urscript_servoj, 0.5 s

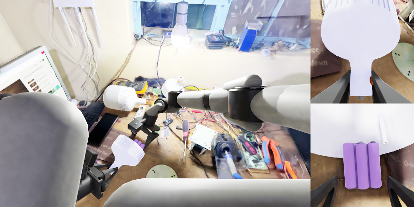R joints -50 -7 -81 -36 5 -29 -65, 406 131 32, -48 39 -78, 61 79 2, 68. L joints -16 88 -85 -110 47 -42 -2, 277 216 61, 66 -58 -47, -54 -81 25, 27. Torso joints 652. Base. Camera 64 61 617, 70 1 -72, 1 -100 0
servoj([-0.8649, -0.1209, -1.4142, -0.6351, 0.0836, -0.5060, -1.1346]) # right
rq_move(61) # right
servoj([-0.2844, 1.5275, -1.4870, -1.9248, 0.8170, -0.7346, -0.0342]) # left
rq_move(179) # left
set_torso([0.652])
set_base([0.000, 0.000, 0.0000])

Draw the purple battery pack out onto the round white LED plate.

servoj([-0.8314, -0.1500, -1.4060, -0.5982, 0.0482, -0.5116, -1.1196]) # right
rq_move(71) # right
rq_move(255) # left
